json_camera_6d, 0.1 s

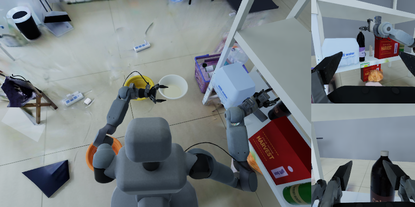R 703 -62 1091, 90 -43 13, 43 78 -46, 60. L 76 -64 1225, 96 3 -27, -17 85 -50, 101. Camera 1618, -1 -50 -86
{"right": {"position": [0.703, -0.062, 1.091], "rotation": [-0.097, -0.465, -0.880, 0.433, 0.777, -0.458], "gripper": 0.060}, "left": {"position": [0.076, -0.064, 1.225], "rotation": [-0.219, -0.524, -0.823, -0.168, 0.851, -0.497], "gripper": 0.101}}

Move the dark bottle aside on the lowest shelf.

{"right": {"position": [0.654, -0.065, 1.097], "rotation": [-0.060, -0.472, -0.880, 0.494, 0.752, -0.437], "gripper": 0.061}, "left": {"position": [0.076, -0.064, 1.225], "rotation": [-0.218, -0.525, -0.823, -0.168, 0.850, -0.498], "gripper": 0.101}}
